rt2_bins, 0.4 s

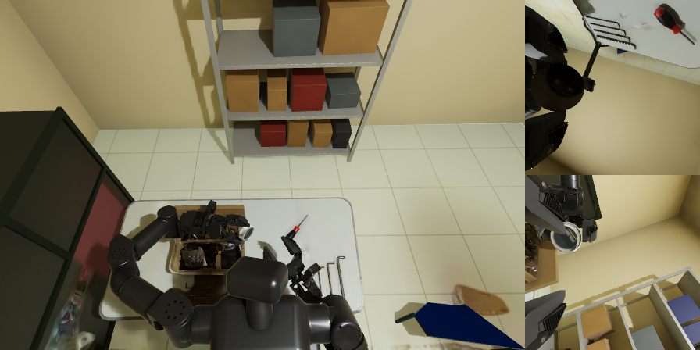R 321 -40 321, 82 55 18, 57 -75 -34, 82. L 354 54 315, -16 -98 -11, 33 -16 93, 68. Camera -112 -24 1392, 57 2 -82, 0 -100 -2

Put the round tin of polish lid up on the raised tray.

0 128 136 133 132 123 130 0 125 123 129 118 138 129 79
